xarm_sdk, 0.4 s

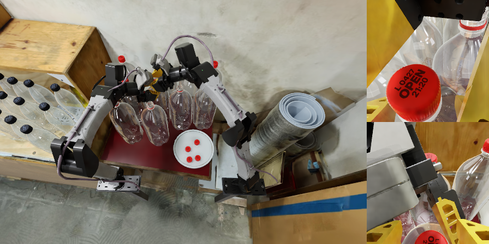R 362 130 359, 6 92 -39, 100 -6 0, 48. L 361 125 308, 38 -84 -38, -92 -37 -11, 52. Camera -145 -4 913, 49 0 -87, 2 -100 1
right.set_servo_cartesian([362.4, 130.2, 358.6, 179.6, -67.0, 86.9])
right.set_gripper_position(435)
left.set_servo_cartesian([361.2, 125.2, 308.3, -164.3, -67.0, -82.5])
left.set_gripper_position(471)

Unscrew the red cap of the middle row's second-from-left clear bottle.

right.set_servo_cartesian([369.0, 125.1, 349.8, 181.5, -66.5, 75.0])
right.set_gripper_position(481)
left.set_servo_cartesian([364.2, 128.6, 303.1, -167.5, -66.1, -78.2])
left.set_gripper_position(453)
